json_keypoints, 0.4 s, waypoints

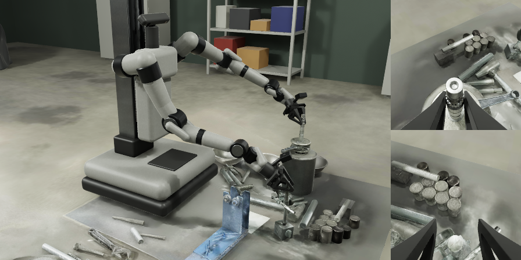R 693 -25 229, 79 27 -55, 32 -95 0, 44. L 601 398 350, 67 -51 -53, -60 -80 0, 19. Base. Camera 1066 -1356 947, -49 80 -34, 86 52 0
{"right": {"points": [598.4, -57.7, 294.6, 683.2, 5.0, 229.2, 703.7, -55.5, 228.9]}, "left": {"points": [520.1, 459.7, 414.5, 589.2, 382.7, 350.5, 612.7, 413.8, 350.3]}, "base": [0.0, 0.0, 0.000]}

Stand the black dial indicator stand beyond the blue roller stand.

{"right": {"points": [598.4, -57.1, 294.9, 683.4, 5.4, 229.3, 703.5, -55.9, 228.6]}, "left": {"points": [520.2, 459.9, 401.5, 595.4, 389.8, 338.8, 607.6, 405.6, 338.9]}, "base": [0.0, 0.2, -0.001]}
